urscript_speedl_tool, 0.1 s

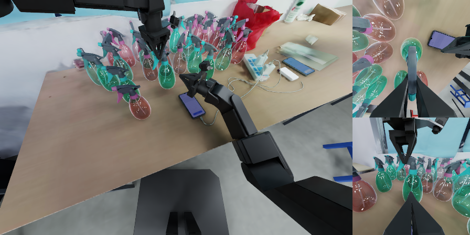R 22 319 390, -81 -4 58, 59 0 81, 0. L -74 256 438, 2 100 -2, 65 -3 -76, 12. Base. Camera 452, 0 86 50, 100 0 0

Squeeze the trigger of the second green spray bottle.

speedl(in_tool([0.000, 0.000, 0.000, 0.00, 0.00, 0.00]), a=5) # right
rq_move(255) # right
speedl(in_tool([-0.125, -0.055, 0.000, -0.02, -0.03, 0.69]), a=5) # left
rq_move(255) # left
set_base([0.000, 0.000, 0.00])
